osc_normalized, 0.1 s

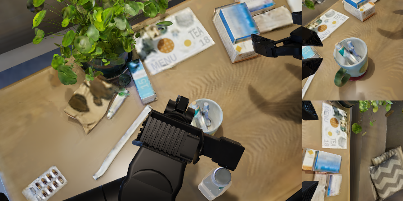R 429 -385 222, 76 2 -64, 3 -100 0, 108. L 372 -117 155, 40 -36 -84, -49 69 -53, 26. Camera 161 68 882, 33 -18 -92, -48 -88 0

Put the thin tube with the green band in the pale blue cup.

[0.000, 0.000, 0.000, 0.000, 0.000, 0.000, -0.98, 0.033, 0.035, -0.024, -0.065, 0.046, 0.082, 0.53]
